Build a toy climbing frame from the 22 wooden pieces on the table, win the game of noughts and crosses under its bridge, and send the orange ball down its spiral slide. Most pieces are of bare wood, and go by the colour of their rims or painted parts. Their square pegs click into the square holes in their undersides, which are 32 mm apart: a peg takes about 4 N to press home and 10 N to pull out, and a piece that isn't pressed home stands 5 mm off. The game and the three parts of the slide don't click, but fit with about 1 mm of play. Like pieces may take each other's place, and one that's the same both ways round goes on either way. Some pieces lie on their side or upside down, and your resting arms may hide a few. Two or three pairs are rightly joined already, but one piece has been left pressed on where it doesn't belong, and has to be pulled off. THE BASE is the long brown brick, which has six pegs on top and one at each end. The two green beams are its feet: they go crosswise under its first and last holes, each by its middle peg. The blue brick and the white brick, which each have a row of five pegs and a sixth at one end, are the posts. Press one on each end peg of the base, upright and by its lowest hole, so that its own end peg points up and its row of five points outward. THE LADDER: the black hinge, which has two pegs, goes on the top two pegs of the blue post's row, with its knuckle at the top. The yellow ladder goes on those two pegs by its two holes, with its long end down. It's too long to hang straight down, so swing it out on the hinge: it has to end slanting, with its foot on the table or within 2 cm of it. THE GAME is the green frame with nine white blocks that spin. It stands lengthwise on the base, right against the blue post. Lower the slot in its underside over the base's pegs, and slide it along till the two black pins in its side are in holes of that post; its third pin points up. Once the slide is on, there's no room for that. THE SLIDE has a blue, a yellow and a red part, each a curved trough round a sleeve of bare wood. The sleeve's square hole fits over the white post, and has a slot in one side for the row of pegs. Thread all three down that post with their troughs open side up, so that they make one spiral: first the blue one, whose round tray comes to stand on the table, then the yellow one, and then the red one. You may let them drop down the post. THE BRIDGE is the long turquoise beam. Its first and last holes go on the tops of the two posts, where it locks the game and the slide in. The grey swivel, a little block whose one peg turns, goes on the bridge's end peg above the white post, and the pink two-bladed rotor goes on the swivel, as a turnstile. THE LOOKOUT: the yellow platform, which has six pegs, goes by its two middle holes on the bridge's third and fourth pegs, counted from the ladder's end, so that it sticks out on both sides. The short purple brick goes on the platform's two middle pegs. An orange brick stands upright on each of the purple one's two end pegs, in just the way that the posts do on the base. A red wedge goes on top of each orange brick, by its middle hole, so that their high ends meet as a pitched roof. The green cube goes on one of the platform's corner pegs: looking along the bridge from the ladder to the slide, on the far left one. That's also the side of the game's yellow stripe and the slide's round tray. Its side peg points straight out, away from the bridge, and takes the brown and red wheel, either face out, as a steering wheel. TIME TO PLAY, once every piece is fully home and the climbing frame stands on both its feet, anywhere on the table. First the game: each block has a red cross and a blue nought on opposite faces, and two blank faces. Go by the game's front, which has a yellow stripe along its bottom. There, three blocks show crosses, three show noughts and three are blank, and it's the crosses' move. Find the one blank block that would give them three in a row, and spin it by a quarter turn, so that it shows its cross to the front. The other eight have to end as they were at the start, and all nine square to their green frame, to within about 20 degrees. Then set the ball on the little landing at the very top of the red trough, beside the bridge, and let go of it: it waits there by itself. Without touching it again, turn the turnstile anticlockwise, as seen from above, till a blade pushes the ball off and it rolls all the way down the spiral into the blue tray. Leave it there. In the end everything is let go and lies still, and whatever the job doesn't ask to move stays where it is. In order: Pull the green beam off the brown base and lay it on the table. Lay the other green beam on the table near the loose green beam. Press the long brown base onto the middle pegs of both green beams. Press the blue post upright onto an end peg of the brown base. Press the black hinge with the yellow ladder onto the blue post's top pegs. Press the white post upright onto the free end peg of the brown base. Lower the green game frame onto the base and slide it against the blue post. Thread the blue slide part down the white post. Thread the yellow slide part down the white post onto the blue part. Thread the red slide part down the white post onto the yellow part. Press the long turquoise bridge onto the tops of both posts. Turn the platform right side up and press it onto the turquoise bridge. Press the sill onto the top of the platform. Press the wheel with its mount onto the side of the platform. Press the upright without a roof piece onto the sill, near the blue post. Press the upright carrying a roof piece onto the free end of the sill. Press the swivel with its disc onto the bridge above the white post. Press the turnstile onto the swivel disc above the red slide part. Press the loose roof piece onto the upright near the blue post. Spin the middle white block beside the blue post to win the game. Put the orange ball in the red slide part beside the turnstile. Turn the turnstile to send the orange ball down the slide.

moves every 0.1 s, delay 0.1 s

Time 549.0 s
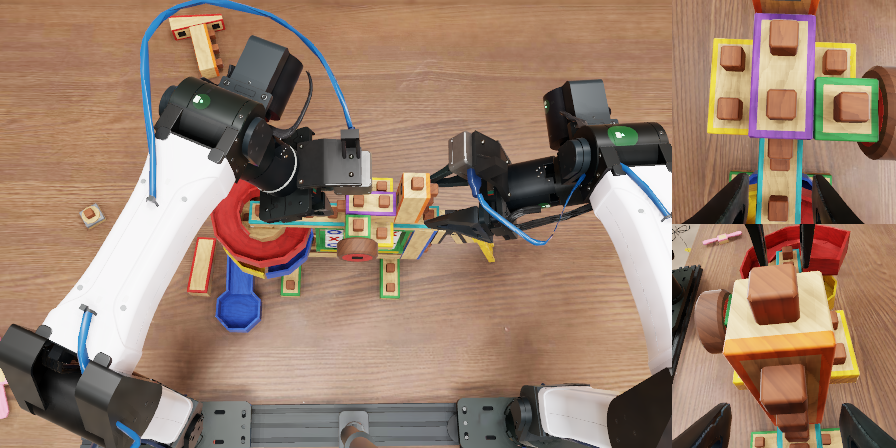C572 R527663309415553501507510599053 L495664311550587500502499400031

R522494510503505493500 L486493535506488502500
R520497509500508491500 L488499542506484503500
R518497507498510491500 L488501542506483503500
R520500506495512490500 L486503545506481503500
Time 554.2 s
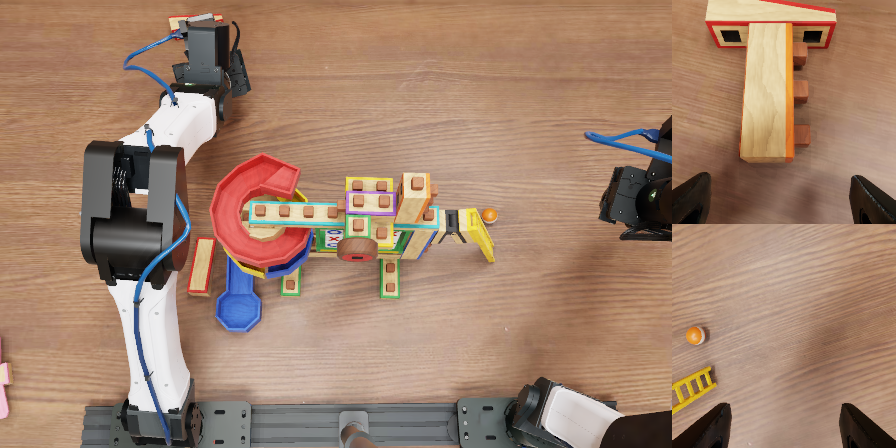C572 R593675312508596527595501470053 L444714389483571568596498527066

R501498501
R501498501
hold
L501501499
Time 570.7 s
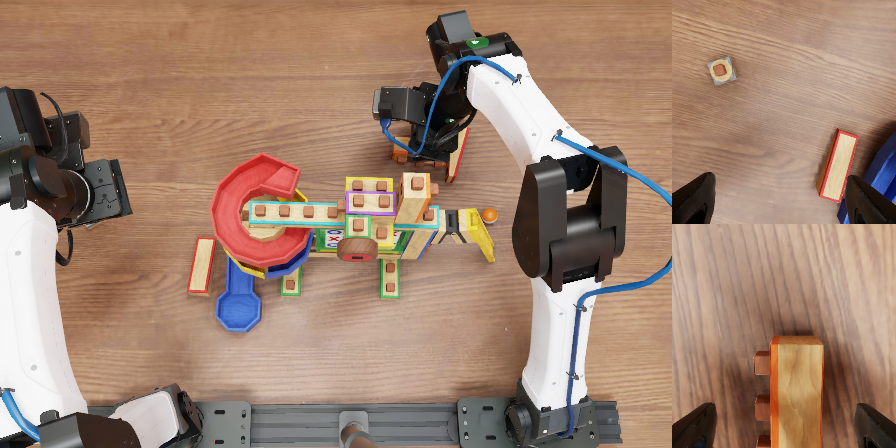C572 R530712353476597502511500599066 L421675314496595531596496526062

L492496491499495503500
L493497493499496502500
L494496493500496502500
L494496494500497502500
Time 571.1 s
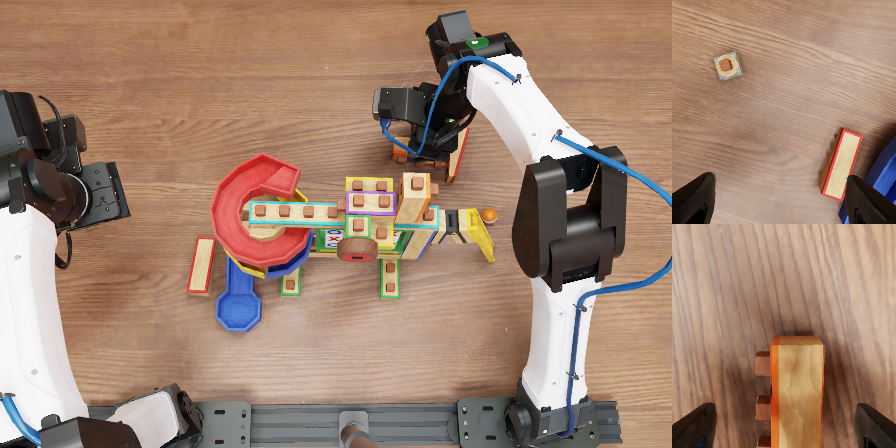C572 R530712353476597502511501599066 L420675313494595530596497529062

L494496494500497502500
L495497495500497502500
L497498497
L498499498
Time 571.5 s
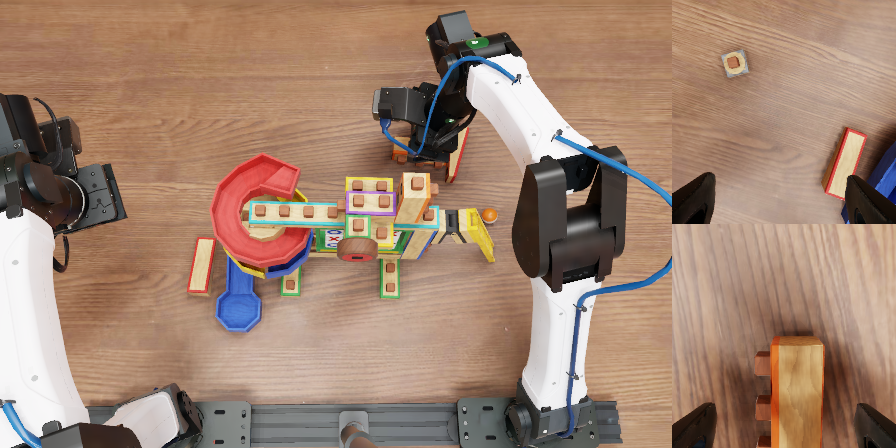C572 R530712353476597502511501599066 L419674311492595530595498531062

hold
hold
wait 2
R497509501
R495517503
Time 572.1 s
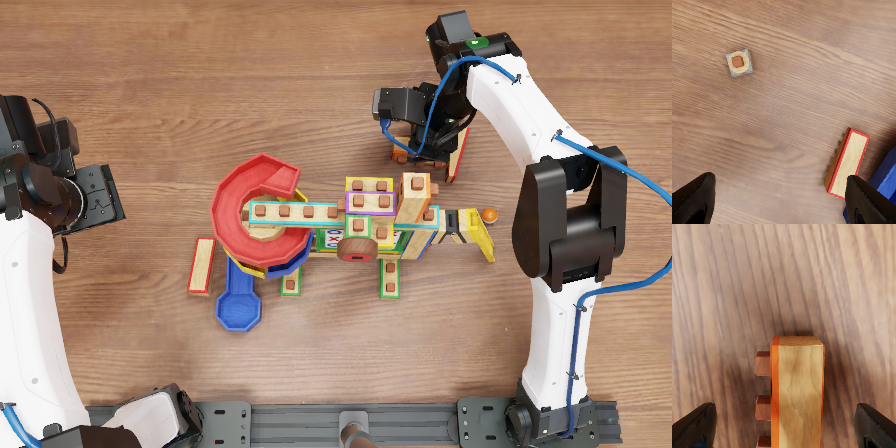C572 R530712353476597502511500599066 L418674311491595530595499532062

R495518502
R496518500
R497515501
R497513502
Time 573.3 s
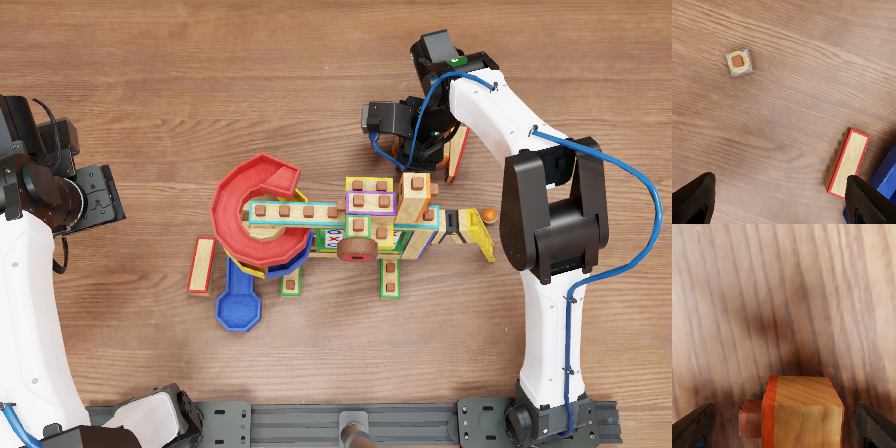C572 R527723353476597502508500600066 L418674311491595530595499532062

R501503502
R501502502
R501502502
R501501501
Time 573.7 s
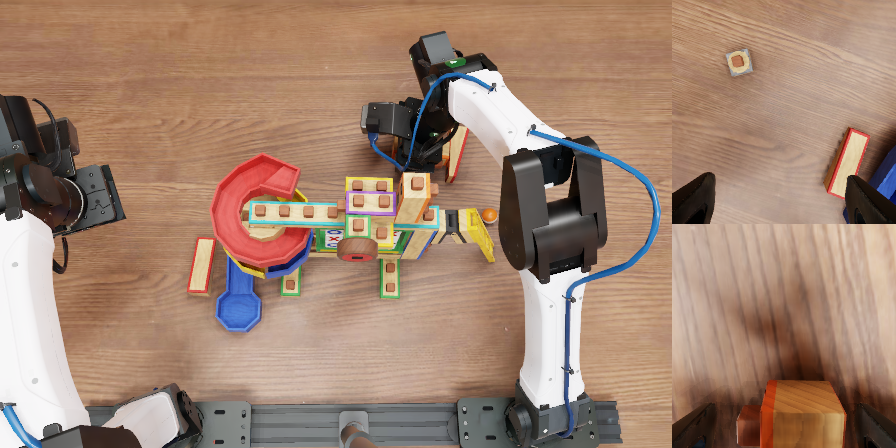C572 R527724353476597502509501600066 L418674311491595530595499532062

hold
hold
hold
hold
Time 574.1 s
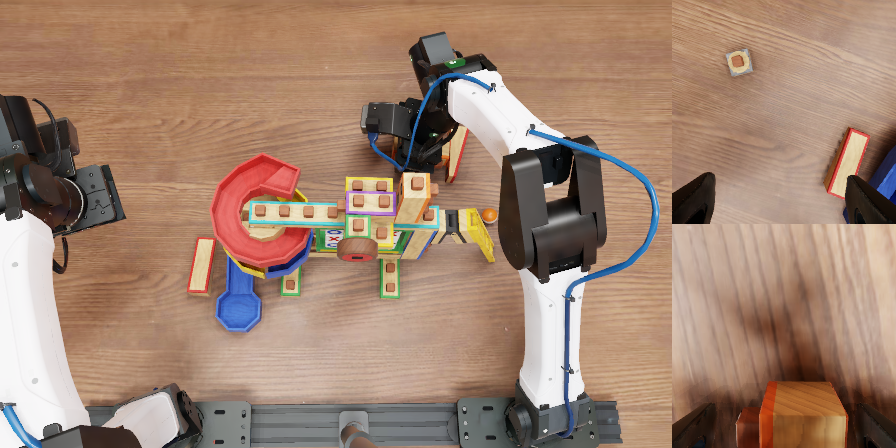C572 R527724353476597502510501599066 L418674311491595530595499532062

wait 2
R501500501501500500460
R501499501501500500460
R501500499500500500460
R501500499500500500460
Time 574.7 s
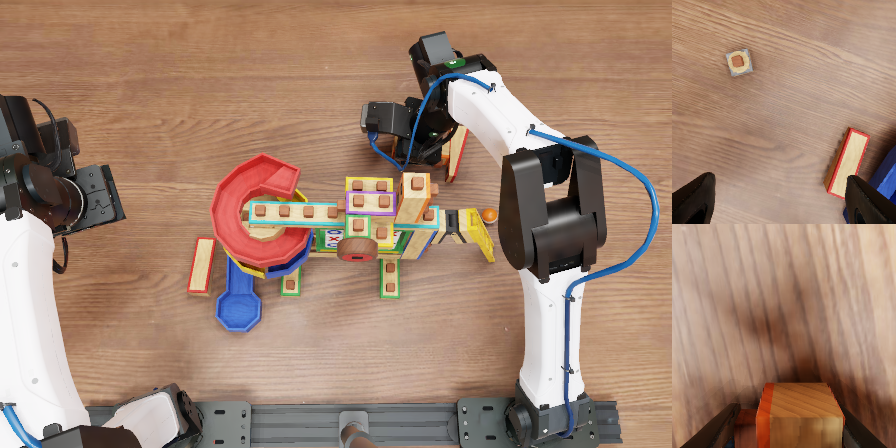C572 R527724354476597502510500599043 L418674311491595530595499532062

R501500499500500500460
R501500499500500500460
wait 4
R499485502501500500490 L507496504501503495491
R498470504503500501490 L513492507501506490491
R497457509505501501490 L517488512503509487495
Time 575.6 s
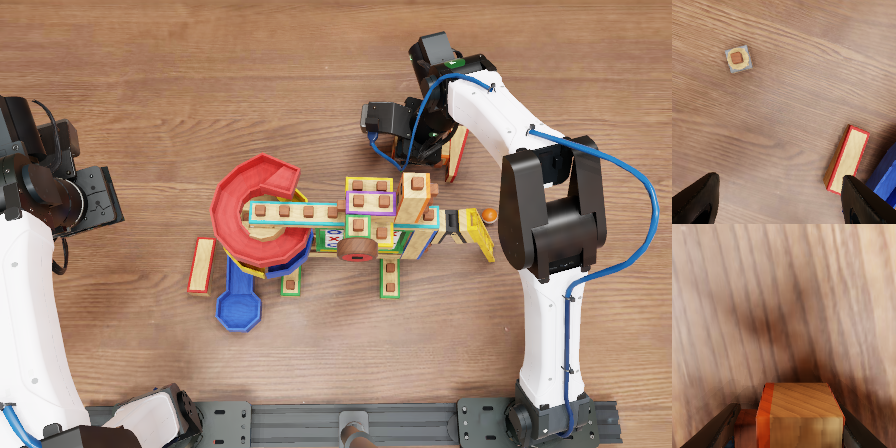C572 R527724353476597502510501599043 L419674310493596528595497532056

R486447517509508504490 L523480517506512482500
R475438527513514507490 L530477516507514479500
R469437527513520509490 L533472516510515476500
R467439526512524510490 L535468516511515475500
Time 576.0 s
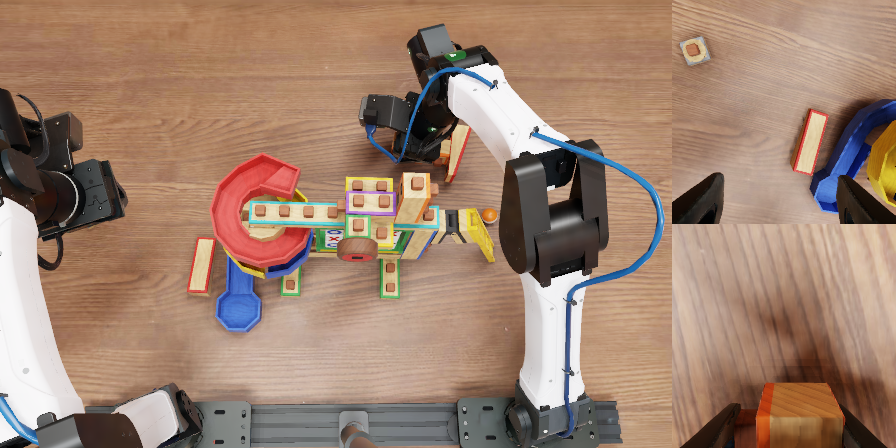C572 R525718354476597503518501598043 L425669311512595529595480525054

R470442522509526511490 L535465515512514474500
R471443521508527512490 L534462515513513474500
R472441521508527514490 L532459514515512474500
R471438520508527515490 L531456513516512475500
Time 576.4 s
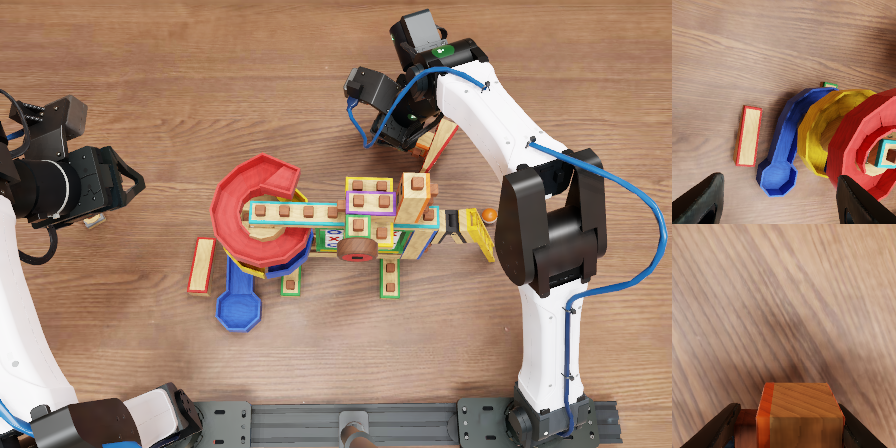C572 R517710358471595514541499591043 L434660313537586534589456514054

R471436518507526516490 L530454511516511475500
R470435516507526517490 L528452510517509475500
R470434514506525518490 L527470512514507481500
R471433512505525519490 L527487515511505488500
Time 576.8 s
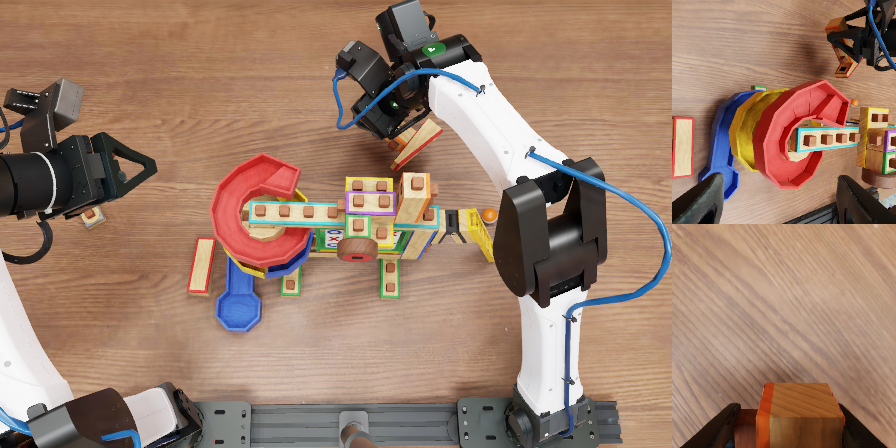C572 R509701361466591523563503578043 L442649313558571540577436502054

R471431512505524521490 L521496511506504492500
R471429510505524522490 L516496504502502494500
R471427508504523523490 L510494503502501495500
R471425506504522524490 L508494503503502496500
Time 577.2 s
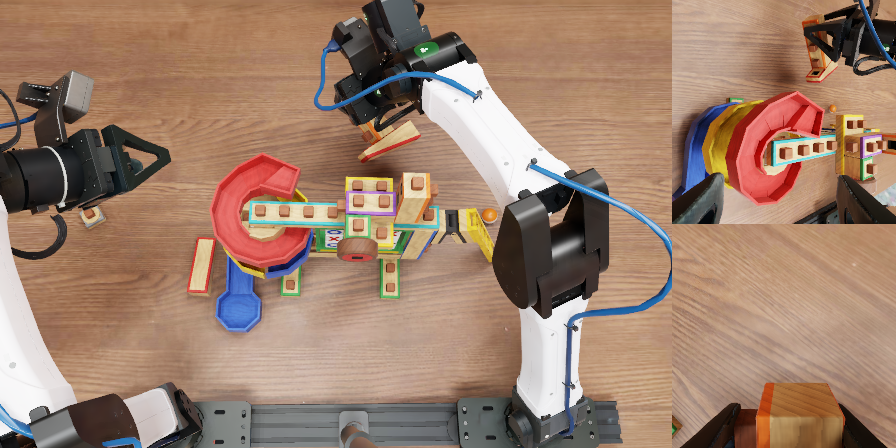C572 R502692363461586532579513560043 L446648316563565542573431498054

R471423504503520525490 L508494503503502497500
R472422502503519525490 L507495503503503497500
R473420500502518526490 L506496502502502498500
R473419498502518527490 L503497501
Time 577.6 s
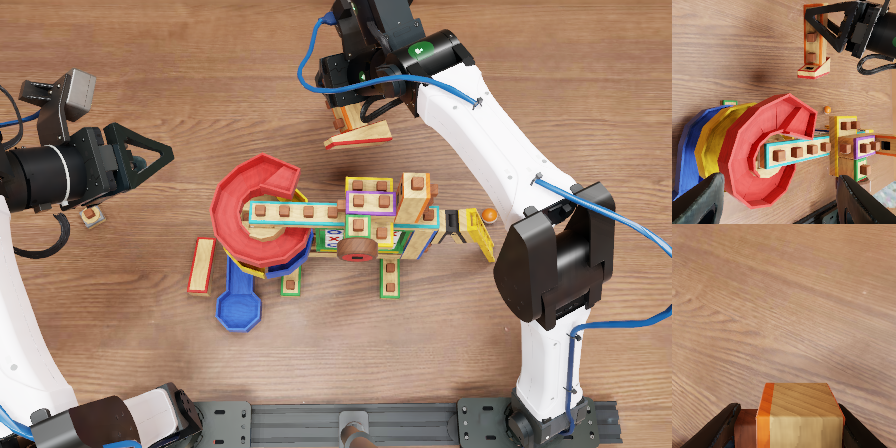C572 R495681364454579540586529542043 L447647316565564542571430497054

R480430498503512522490 L502498501
R481429496502512522490
R480427494501512524490
R476420491501513526490
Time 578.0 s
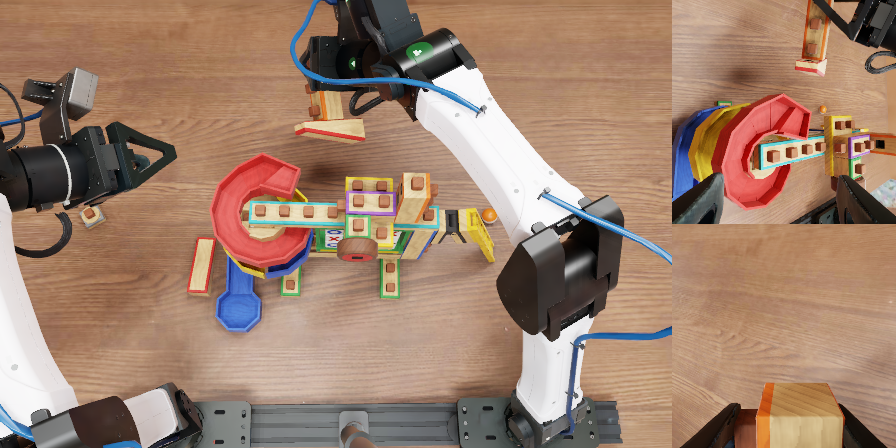C572 R490671364448572545585545527043 L448647316566563542570429496054

R480428490502508522490
R480425489502508523490
R487437492503506518490
R484433488501507520490
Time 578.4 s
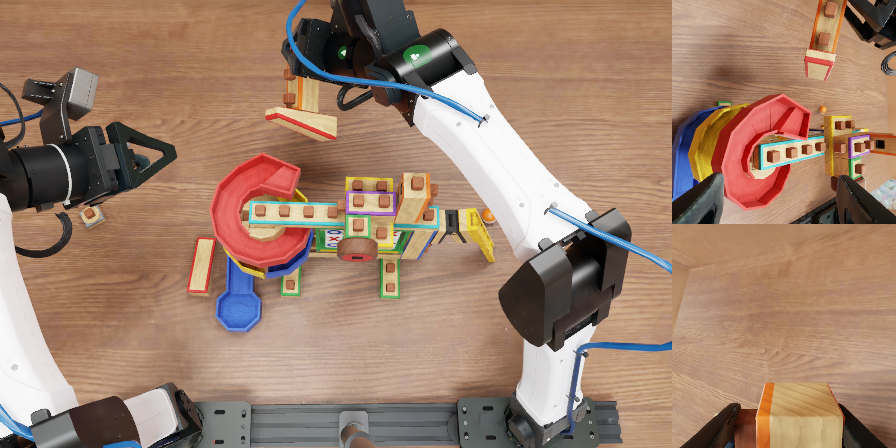C572 R484661362442565548579559516043 L448647316566563542570429496054

R480427484500507523490
R483431486502505520490
R489438488504503516490
R484449482499503514490
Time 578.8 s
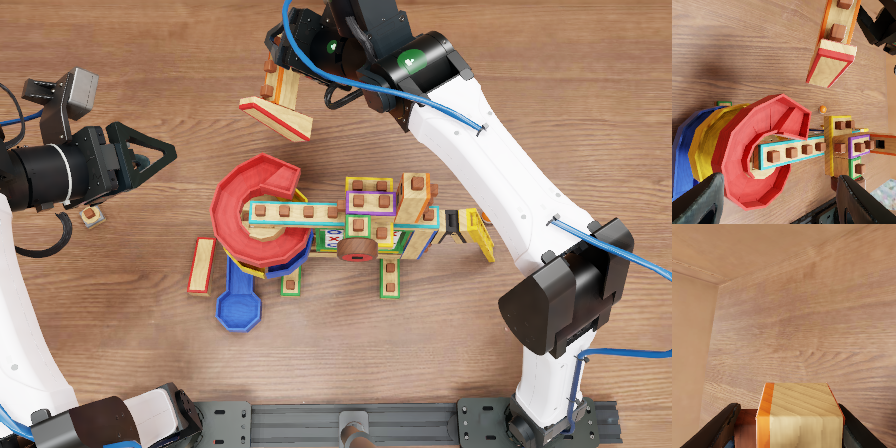C572 R480654359437560549572570506043 L448647316566563542570429495054

R475457475494502515490
R474460475494501514490
R476475476494500509490
R479489479494499505490
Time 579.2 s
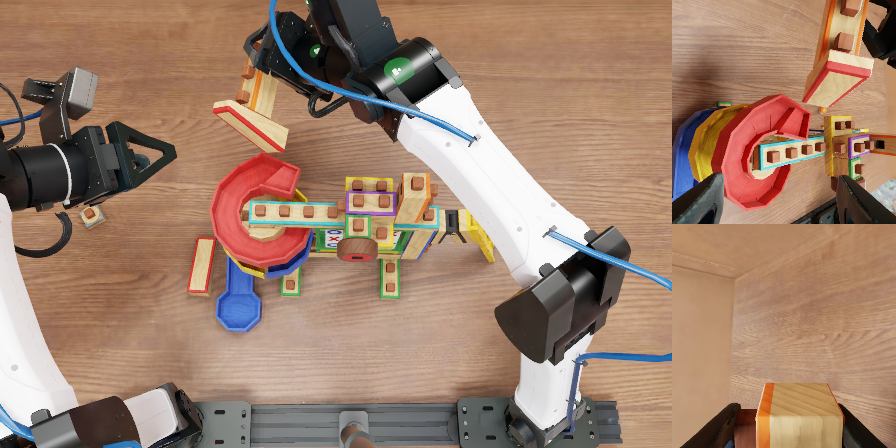C572 R474652354434559546566575499043 L448647316566563542570429495054

R478498480494497502490
R480499485496497501490
R482501488497497501490
R484498489498497501490
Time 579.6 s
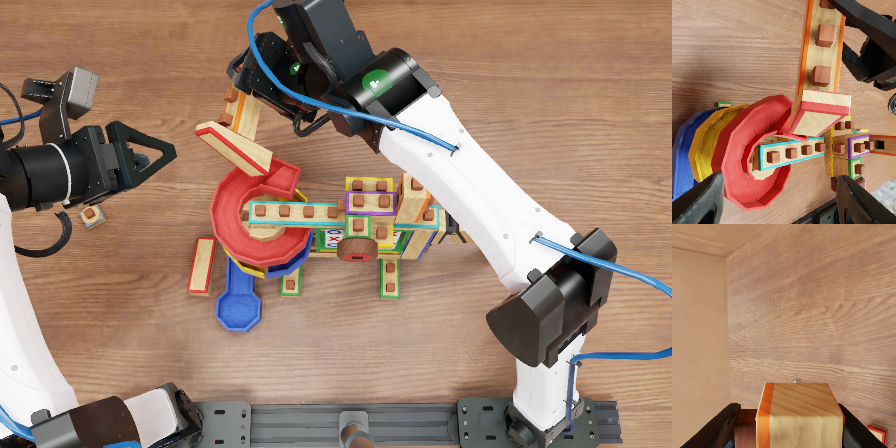C572 R468656347434564539567574493043 L448646316566562542571429495054

R485495488498497501490
R486495489498497501490
R487492492
R489489494500498502490
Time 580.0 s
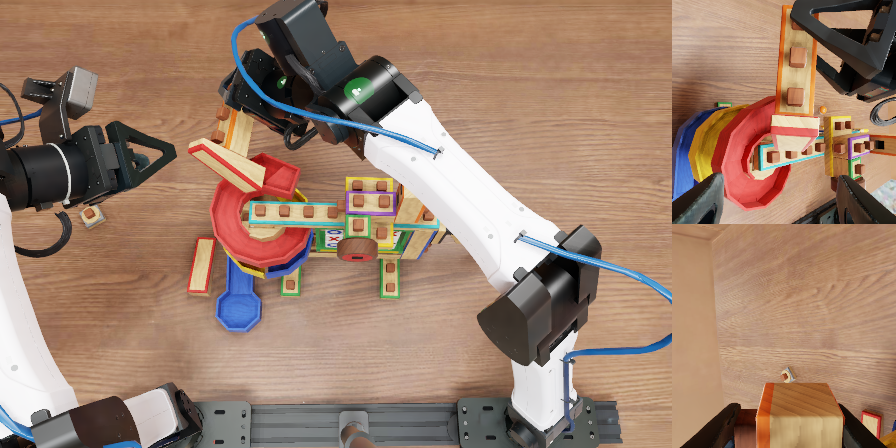C572 R465660344435568534569572491043 L448646316566563542571429495054

R490488494
R489489494501498502490
R489490494501498502490
R490491495
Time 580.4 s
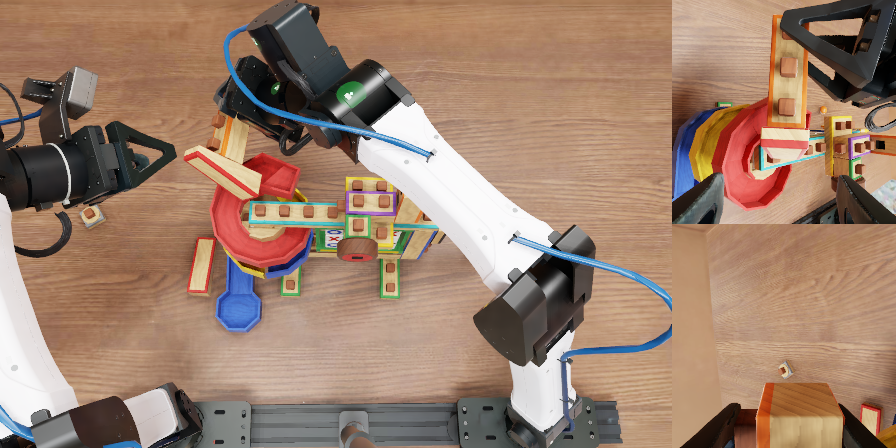C572 R463662342435569532570571491043 L448646316565563542571429495054

R492490497
R494488499
R495488499
R495488500
R495489500
R495488500
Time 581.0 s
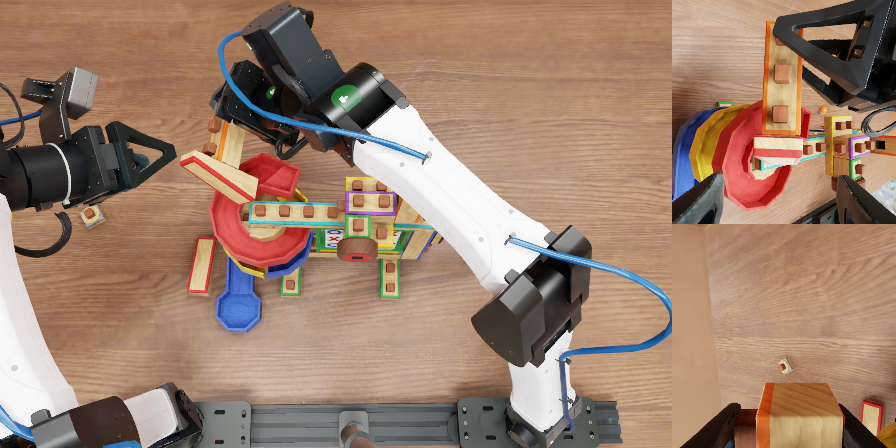C572 R462662340435569531570571491043 L448646316565563542571429495054

R496490500
R498493500
R499497500
hold
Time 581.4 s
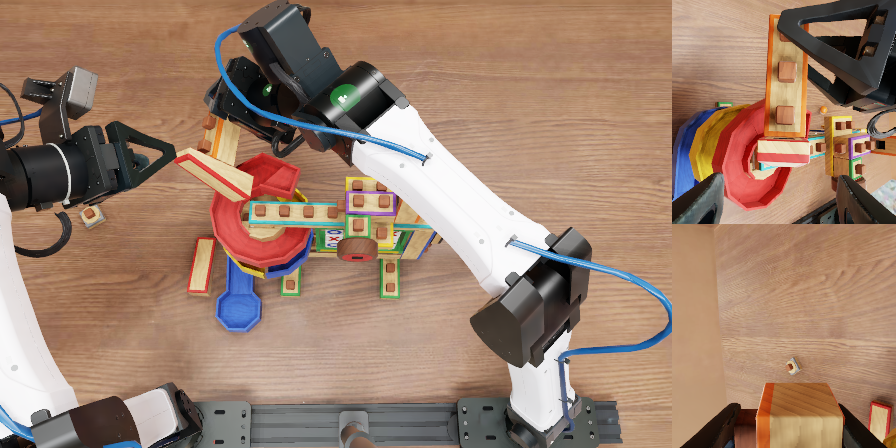C572 R461660340433567532569572492043 L448646316565563542571429495054

hold
hold
hold
L505505504
L510510507501501499500
